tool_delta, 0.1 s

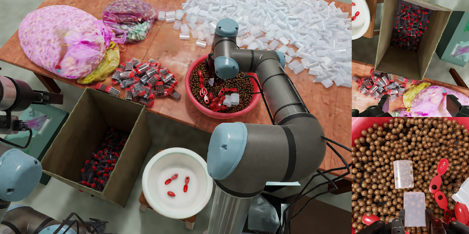R 183 899 618, 0 100 0, 49 0 -87, 35. L -358 607 350, 3 89 45, -100 1 7, 88. Camera 1014, 2 90 44, 100 -2 0

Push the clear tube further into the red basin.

R500500519500500500471
